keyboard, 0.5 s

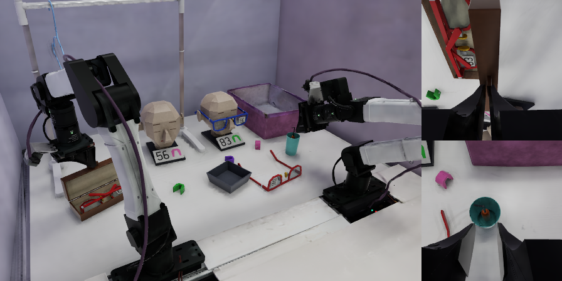R 321 487 965, -37 47 80, 91 0 42, 24. L -346 493 739, -1 100 2, -70 -3 71, 5. Camera 610, 0 49 87, 100 -1 0

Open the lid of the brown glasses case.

L> x4
